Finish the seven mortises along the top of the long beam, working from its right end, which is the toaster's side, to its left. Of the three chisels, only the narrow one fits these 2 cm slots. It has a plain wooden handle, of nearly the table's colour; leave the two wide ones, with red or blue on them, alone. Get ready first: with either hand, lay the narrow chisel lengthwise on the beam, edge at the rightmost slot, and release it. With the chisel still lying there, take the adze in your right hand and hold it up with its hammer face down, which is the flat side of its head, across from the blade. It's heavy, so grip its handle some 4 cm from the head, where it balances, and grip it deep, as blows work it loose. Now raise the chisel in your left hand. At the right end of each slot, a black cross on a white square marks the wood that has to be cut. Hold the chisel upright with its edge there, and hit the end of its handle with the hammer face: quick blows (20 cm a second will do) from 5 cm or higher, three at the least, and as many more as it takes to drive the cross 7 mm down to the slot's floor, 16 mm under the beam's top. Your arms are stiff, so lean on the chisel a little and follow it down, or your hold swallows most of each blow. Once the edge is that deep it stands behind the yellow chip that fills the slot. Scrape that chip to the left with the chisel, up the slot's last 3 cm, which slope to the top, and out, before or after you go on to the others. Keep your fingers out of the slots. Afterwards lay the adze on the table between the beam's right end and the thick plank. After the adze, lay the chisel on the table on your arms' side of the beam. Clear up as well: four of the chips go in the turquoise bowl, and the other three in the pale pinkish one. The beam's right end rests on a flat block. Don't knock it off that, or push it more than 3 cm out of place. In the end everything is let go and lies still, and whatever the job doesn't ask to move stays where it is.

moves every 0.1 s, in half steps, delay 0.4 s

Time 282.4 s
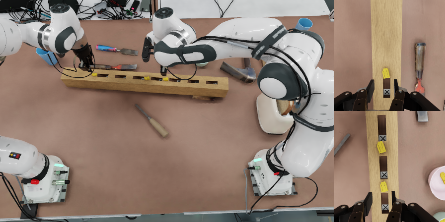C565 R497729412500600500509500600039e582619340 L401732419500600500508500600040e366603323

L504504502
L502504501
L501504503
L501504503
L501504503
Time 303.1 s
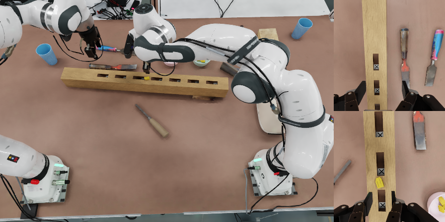C565 R475730416497600498509503600038e569634345 L414713427503600502508497600069e368603322

R496498503505500491500 L458498468498500504500
R498500504505500494500 L458498468
R503500508505502494500 L463498470
R506500510505502494500 L472498472
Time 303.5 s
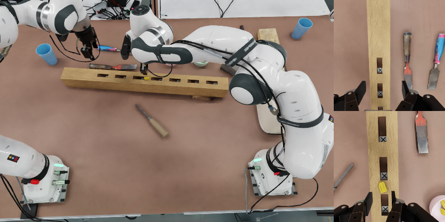C565 R472730414497600498508502600038e567636345 L410712425502600501508499600069e367602320

R508500511505500494500 L478498473
R510500512505500494500 L480498474
R511500510505500494500 L481500475
R511500510505500494500 L485500481
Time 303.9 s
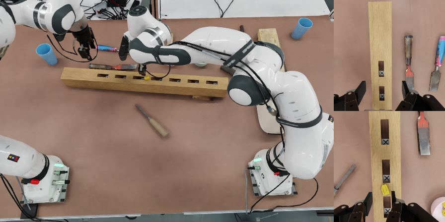C565 R470730413497600498508503600038e566637345 L407712424502600500509500600069e367602319

R509500509503500495500 L491500491
R506500505
R504500504 L501502507
R503500504 L502504510
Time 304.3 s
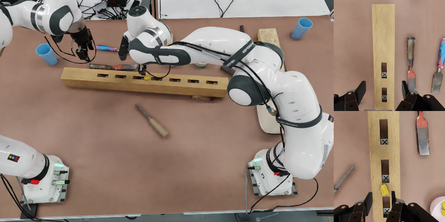C565 R470730413498600499509501600038e566637345 L406712422501600499508500600069e366601317

L502504510
L503504508
L503506508
L502506505
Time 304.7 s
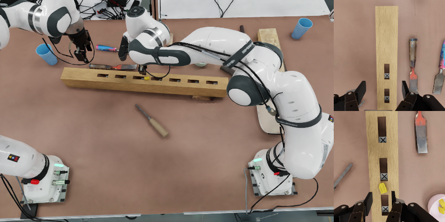C565 R471730414500600500509500600038e566638345 L404711420501600500508500600069e365601315

L502506505
L502504505
L503504504
L503500504
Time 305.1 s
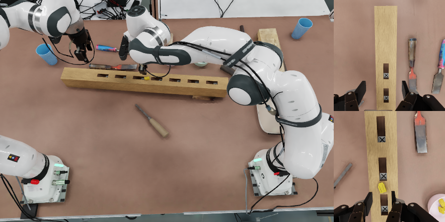C565 R471730414500600500509500600038e566638346 L405711420501600500508500600069e365601315

L503498504
L500496504
L500496504
L500496504
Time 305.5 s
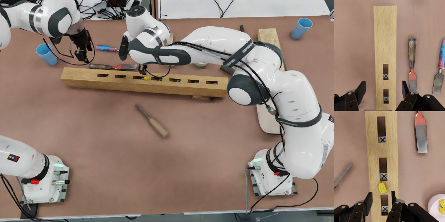C565 R471730414500600499509501600038e566638346 L405712421501600500509500600069e365601315

L501498503
hold
hold
hold
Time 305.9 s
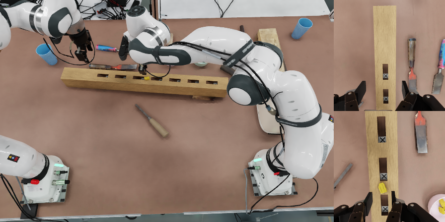C565 R471730414500600499509501600038e566638346 L405712421501600500509499600069e366601316

hold
hold
hold
R503512499501492498500 L497500496
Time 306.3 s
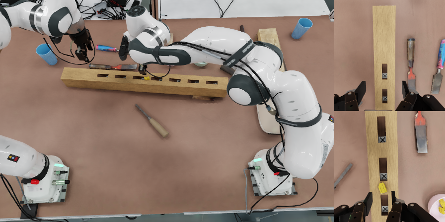C565 R471730414500600499509501600038e566638346 L405712421501600501508499600069e366601316

R503524499501482498500 L499500497
R504542497500468500500
R504554496500460500500
R502548496501468503500
R503544499501470503500
R503538499500472504500
R503532499500474504500
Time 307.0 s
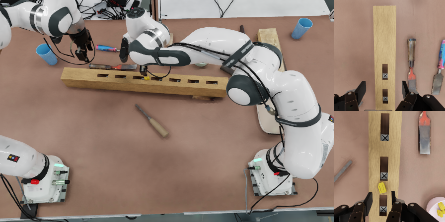C565 R472733414501600499500501600038e566639346 L405712421501600500508500600069e366601316

R502530501500478504500
R502520501500484504500
R502520501501490503500
R500520500503492504500
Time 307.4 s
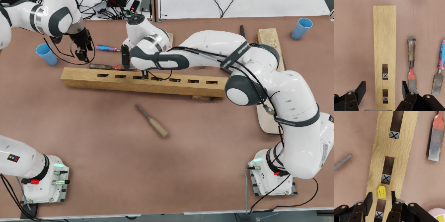C565 R472739413502600499486501599038e565640347 L405712421501600500508500600069e366601316

R499520502502494505500
R500522500500494504500
R500522500500494504500
R499516502
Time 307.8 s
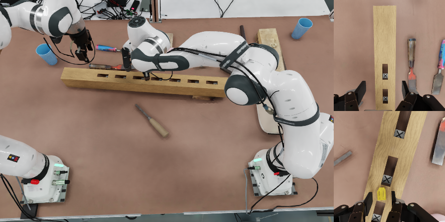C565 R473742413502600499480501598038e565641347 L405712421501600500508500600069e366601316

R499512502
R499508502
R499506502
R499506502
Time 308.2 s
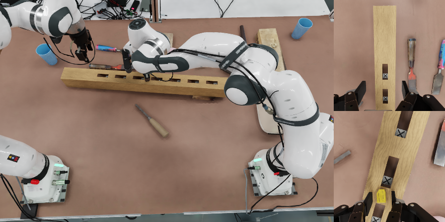C565 R473744413502600500478501598038e565641347 L405712421501600500508500600069e366601316

R499506502
R502506501
R503504499
hold
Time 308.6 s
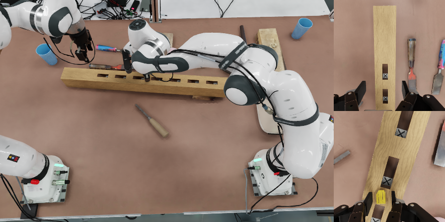C565 R472745413501600500478501598038e565642347 L405712421501600500508500600069e366601316

R504498497
R504498497
R504498497501500498462
R504498497501500498462
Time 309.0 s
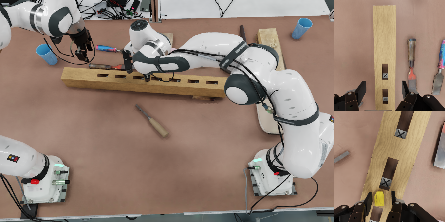C565 R472746414500600500477500597038e566641348 L405712421501600500508500600069e366601316

R504498497501500498463
R504502497501502498480
R505498498499502497484
R503496499501502498484
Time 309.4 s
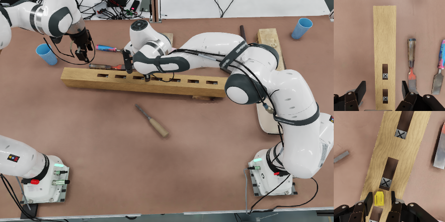C565 R472746414499600500476500597029e566641348 L405712421501600500508500600069e366601316

R503496499501502498484
R503496499
R503496499
R503496499
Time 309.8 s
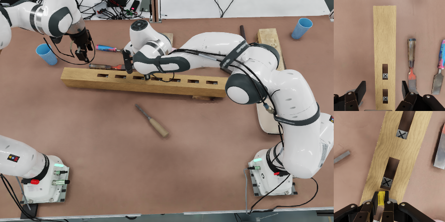C565 R472745413499600500476500597016e566641348 L405712421501600500508500600069e366601316

R503496499
R502496501
hold
hold
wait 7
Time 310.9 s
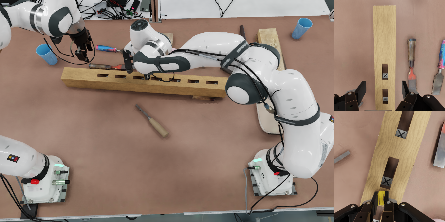C565 R473745413500600500477500597016e566640348 L405712421501600500508500600069e366601316

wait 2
R503486504
R508472506
R521456515
R535446524499502502490
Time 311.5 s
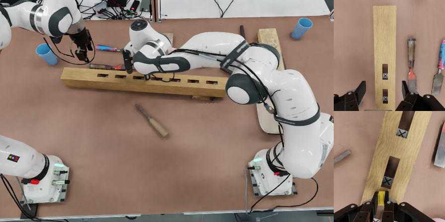C565 R473745413500600500477500597016e566640347 L405712421501600500508500600069e366601316

R554456534497506501490
R570472542496508503490
R582486546495510502490
R586494543494512504490
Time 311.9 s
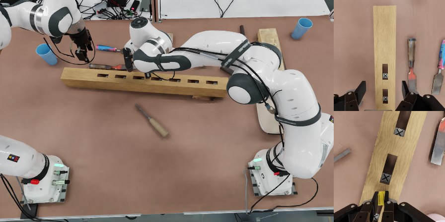C565 R474741415501600501478499597016e567639347 L405712421501600500508500600069e366601316

R582496542496510504490
R579496540495510506490
R572494539495510509490
R570494538495510509490
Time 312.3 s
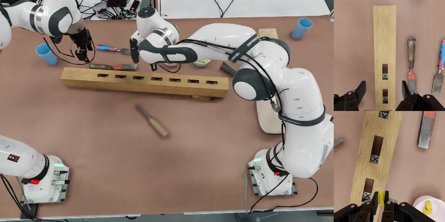C565 R484735423502600502484498599016e571634348 L405712421501600500508500600069e366601316

R570498540495508511490
R568504539495508511490
R566512538494506512490
R565520540494506512490
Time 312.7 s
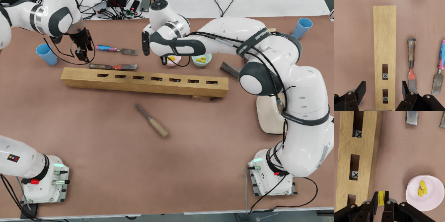C565 R498734431505600502491498600016e576631349 L405712421501600500508500600069e366601316

R563524539496504512490
R562524541496504512490
R562522541496504512490
R562522541496506512490
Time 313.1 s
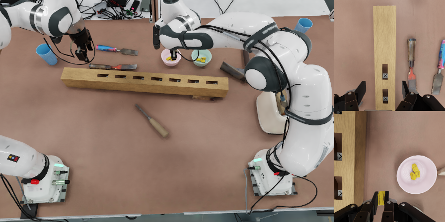C565 R510734439505600502497498600016e581628351 L405712421501600500508500600069e366601316

R562522542496506512490
R561522544496506512490
R560524546495504513490
R558526549497504514490
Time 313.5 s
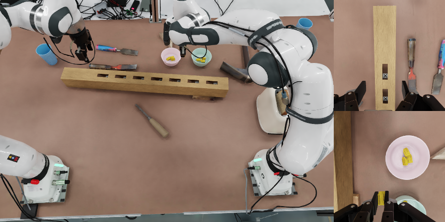C565 R522737446505600502501498600016e584628354 L405712421501600500508500600069e366601316

R557532551498504513490
R554536552498504513490
R545544548498502513490
R536548545498500513490
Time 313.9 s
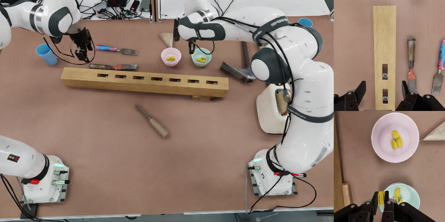C565 R535739453505600501506499600016e588628356 L405712421501600500508500600069e366601316

R516546535498498513490
R500542527499498511490
R487550521499496511490
R480558517499496511490
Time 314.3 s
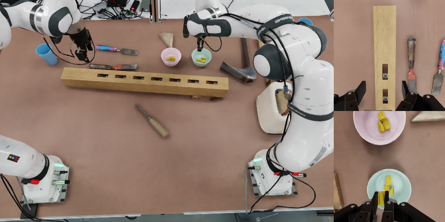C565 R546742460505600500510499600016e591629359 L405712421501600500508500600069e366601316

R478570518501496512490
R478578518501496512490
R478574516499496511490
R478566513499496511490
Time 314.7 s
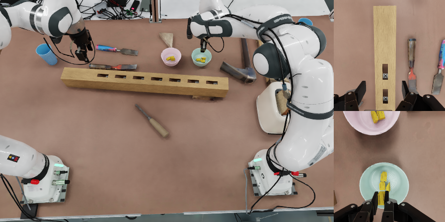C565 R550747462505600500510500599016e592632362 L405712421501600500508500600069e366601316

R478544513498498513514
R477526515500498513500
R477514515500498513511
R478510516501496512500
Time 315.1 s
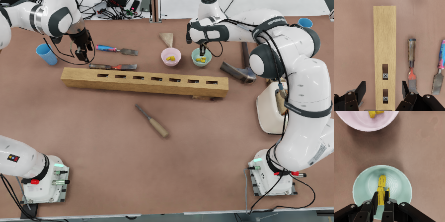C565 R551756462505600500510499600016e591635364 L405712421501600500508500600069e366601316

R479510514499496511500
R479512514499498511500
R483512512500498509500
R490512511501498507500
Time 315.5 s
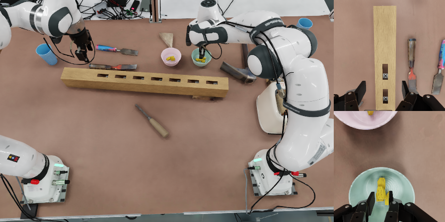C565 R550759462505600500510500599029e590637365 L405712421501600500508500600069e366601316

R495510506
R496504503
R496498498
R495496497
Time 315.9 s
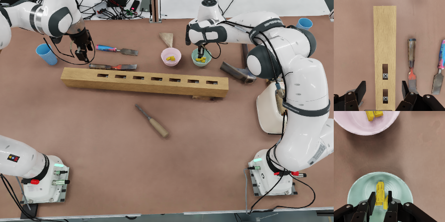C565 R548759463501600500509500600027e590638365 L405712421501600500508500600069e366601316

R497482496
R500468496
R503440495
R505416491
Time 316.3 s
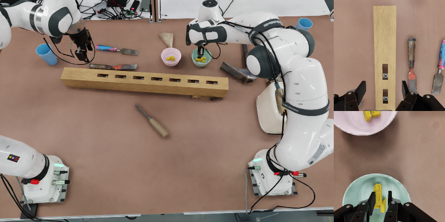C565 R548761464500600500508500600027e590639366 L405712421501600500508500600069e366601316

R510396485496502498516
R514388480496502498516
R520388479495502497529
R523392476496502496516
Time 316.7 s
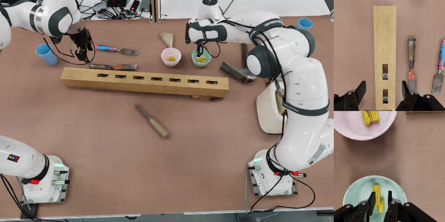C565 R547757465499600502508498600027e590638366 L405712421501600500508500600069e366601316

R526398475497500496528
R527400478497500496515
R527416478497500496513
R529430479
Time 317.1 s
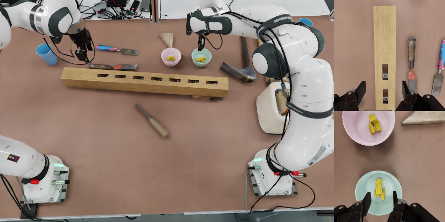C565 R546742465498600501508499600050e592632362 L405712421501600500508500600069e366601316

R525456481498502495500
R522478482496502494500
R520492483496502494500
R519498485496502494500
